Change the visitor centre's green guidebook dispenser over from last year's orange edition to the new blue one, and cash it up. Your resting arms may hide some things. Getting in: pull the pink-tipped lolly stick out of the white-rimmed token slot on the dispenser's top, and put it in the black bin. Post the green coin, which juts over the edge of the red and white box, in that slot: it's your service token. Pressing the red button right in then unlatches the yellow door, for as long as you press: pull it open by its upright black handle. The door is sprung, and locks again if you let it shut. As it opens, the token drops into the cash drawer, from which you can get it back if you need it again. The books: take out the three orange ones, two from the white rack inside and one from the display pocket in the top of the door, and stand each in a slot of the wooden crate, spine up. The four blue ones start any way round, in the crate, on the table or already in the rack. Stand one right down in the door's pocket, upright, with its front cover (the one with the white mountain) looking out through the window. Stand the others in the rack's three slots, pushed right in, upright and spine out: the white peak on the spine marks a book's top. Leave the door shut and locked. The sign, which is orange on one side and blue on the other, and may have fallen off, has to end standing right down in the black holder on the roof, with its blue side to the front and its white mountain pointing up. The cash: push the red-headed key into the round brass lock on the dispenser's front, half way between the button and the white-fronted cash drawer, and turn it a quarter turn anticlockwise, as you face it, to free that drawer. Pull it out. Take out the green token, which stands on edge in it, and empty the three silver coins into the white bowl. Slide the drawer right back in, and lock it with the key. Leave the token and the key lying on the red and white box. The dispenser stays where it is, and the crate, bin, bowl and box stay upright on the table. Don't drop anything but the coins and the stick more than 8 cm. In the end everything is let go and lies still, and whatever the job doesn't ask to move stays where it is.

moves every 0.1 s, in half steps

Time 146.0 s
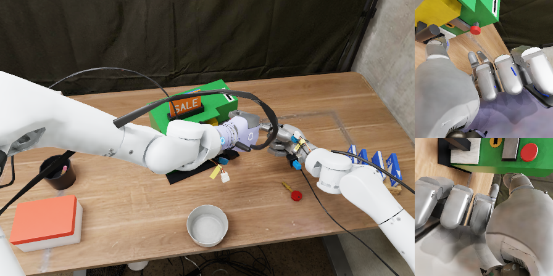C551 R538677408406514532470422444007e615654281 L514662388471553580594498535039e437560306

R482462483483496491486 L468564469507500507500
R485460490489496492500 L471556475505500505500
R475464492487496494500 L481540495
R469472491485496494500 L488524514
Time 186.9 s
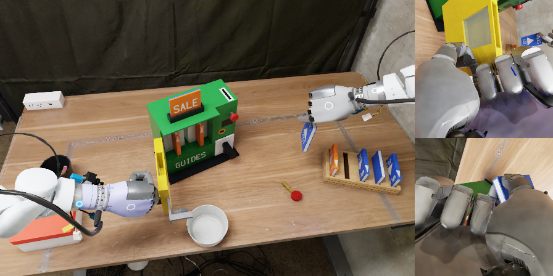C551 R574660403500572569599510489009e637606302 L460677358514548587599499484000e397581264

R444480498500496500495 L489514494
R422474494502492502495 L489514494
R452478499502494502495 L489514494
R454478497502494502495 L489514494
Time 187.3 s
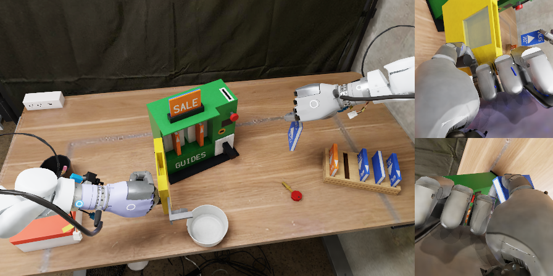C551 R563658402497573569599511493009e634608305 L460677358514548587599499484000e397581264

R442478495502494500495 L489514494
R425474491502492502495 L489514494
R452480495 L489514494
R454480495502496500495 L489514494
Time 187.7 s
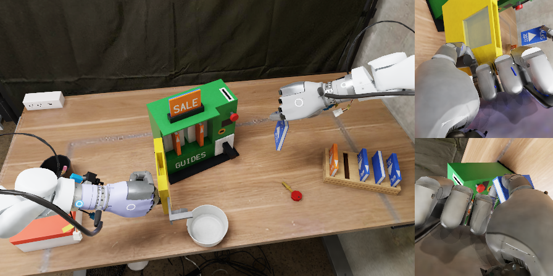C551 R552655400495573569599511496009e630609309 L460677358514548587599499484000e397581264

R442478493500496500495 L489514494
R421472486502492502495 L489514494
R454480495e490488515 L489514494
R455484491502494500495e492484515 L489514494
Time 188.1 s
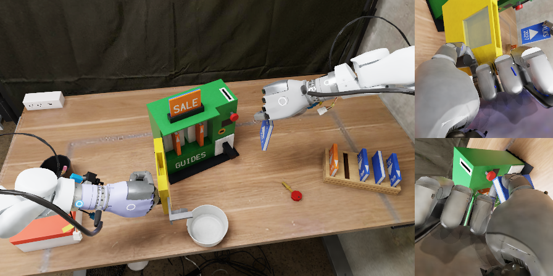C551 R541652398492573568599512500009e627609313 L460677358514548587599499484000e397581264

R447482492502494500495 L489514494
R425476485502492502495 L489514494
R453484491 L489514494
R455484489500496500495 L489514494
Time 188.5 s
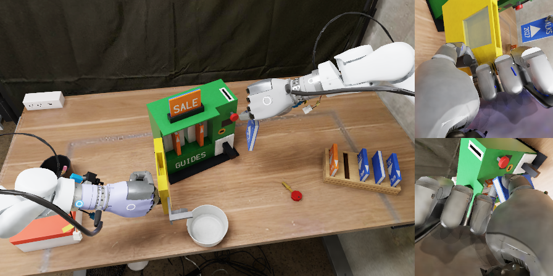C551 R530649396489572568599512503008e623609317 L460677358514548587599499484000e397581264

R446482486500496498495 L489514494
R426476481502492500495e474484526 L489514494
R455482489e487480516 L489514494
R457484490502496500495 L489514494
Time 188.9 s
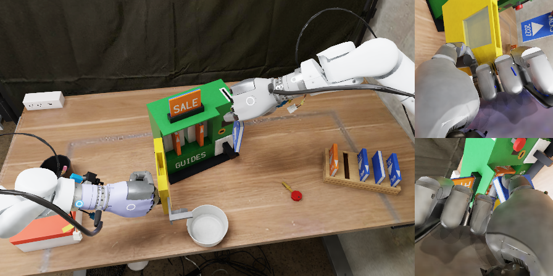C551 R520646393487572568599512506008e619607321 L460677358514548587599499484000e397581264

R444482485502494500495 L489514494
R425476477502492500495 L489514494
R453482487 L489514494
R457484488500496500495 L489514494
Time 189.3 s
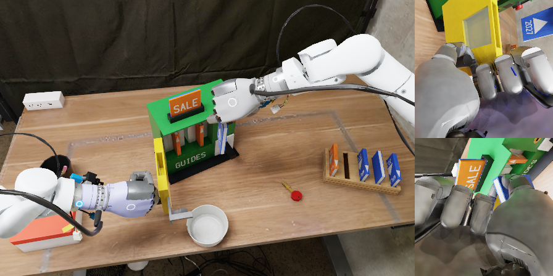C551 R509643389484572567599512510008e613607325 L460677358514548587599499484000e397581264

R446482484500496500495e473484520 L489514494
R429476475502494500495e466480523 L489514494
R457484488 L489514494
R456484483502496498495 L489514494
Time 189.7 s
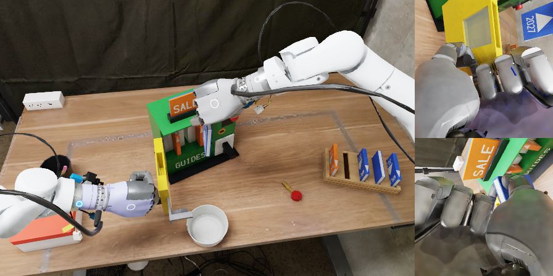C551 R499641385483572567599512513008e608605328 L460677358514548587599499484000e397581264

R444482482500496498495 L489514494
R427476473502494500495 L489514494
R457484488 L489514494
R458486486502498500495 L489514494
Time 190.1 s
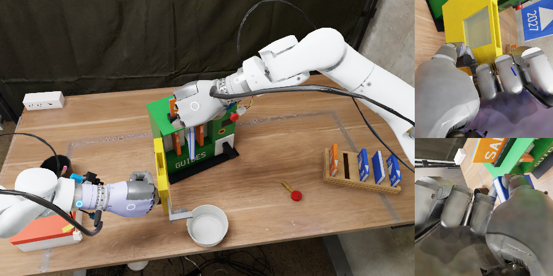C551 R489638381482572567598511515008e601604331 L460677358514548587599499484000e397581264

R444484480502498498495 L489514494
R427480471500494498495 L489514494
R456488485 L489514494
R463494492502500498495 L489514494
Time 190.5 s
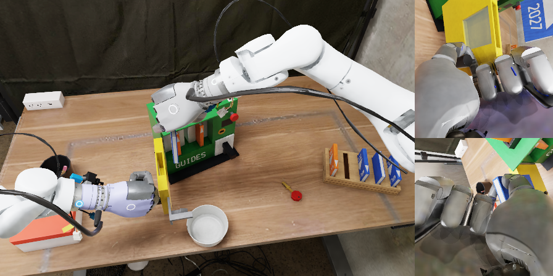C551 R478636377481572567598509518008e593602334 L460677358514548587599499484000e397581264

R459498492505502497495 L489514494
R450496482 L489514494
R461496490 L489514494
R472496496 L489514494
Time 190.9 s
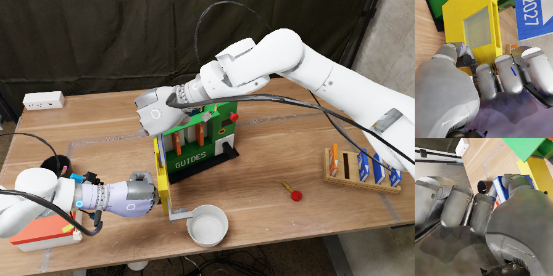C551 R470636375482571568598508518008e587602335 L460677358514548587599499484000e397581264

R484504500502502498495 L489514494
R492510501 L489514494
R496514501 L489514494
R496514499 L489514494
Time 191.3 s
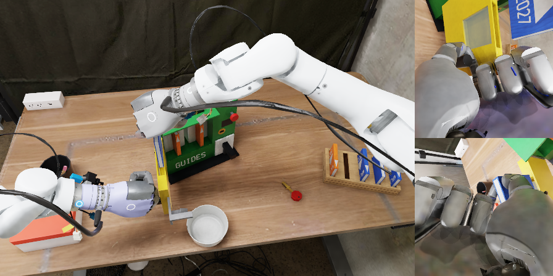C551 R469638375483571569598507517008e585603335 L460677358514548587599499484000e397581264

R494514497 L489514494
R494514497 L489514494
R494510497 L489514494
R494504497 L489514494
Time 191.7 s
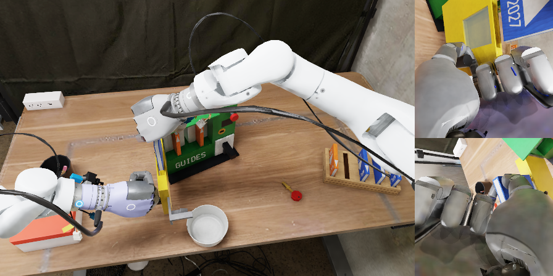C551 R468641375483571569598507517008e585604335 L460677358514548587599499484000e397581264

R496498499 L489514494
R496496499 L489514494
R498496500 L489514494
L489514494
L489514494
L489514494
L489514494
L489514494
L489514494
L489514494
L489514494
L489514494
R501504496502498500495 L489514494
R501510490 L489514494
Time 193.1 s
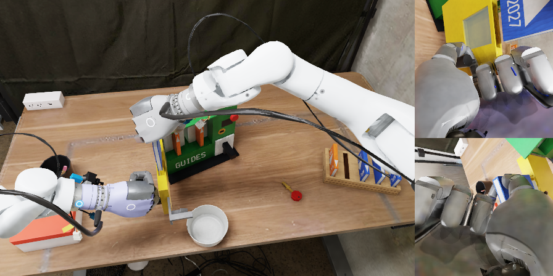C551 R468641374482570569598507518008e585604335 L460677358514548587599499484000e397581264

R503512492 L489514494
R504514499 L489514494
R504512503 L489514494
R502514500 L489514494
